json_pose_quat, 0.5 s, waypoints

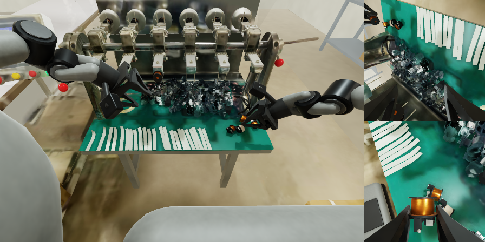R 486 -153 98, 25 66 -70, 92 -38 -3, 29. L 461 177 220, 20 -63 -75, -9 75 -65, 54. Base. Camera 62 61 534, 70 1 -71, 0 -100 -1
{"right": {"position": [0.486, -0.153, 0.098], "rotation": [0.224, -0.771, -0.507, -0.313], "gripper": 0.029}, "left": {"position": [0.461, 0.177, 0.220], "rotation": [0.082, -0.076, 0.933, -0.342], "gripper": 0.054}, "base": [0.000, 0.000, 0.000]}

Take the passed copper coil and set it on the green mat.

{"right": {"position": [0.494, -0.235, 0.075], "rotation": [0.125, -0.861, -0.410, -0.272], "gripper": 0.000}, "left": {"position": [0.467, 0.271, 0.262], "rotation": [0.187, -0.040, 0.970, -0.150]}}
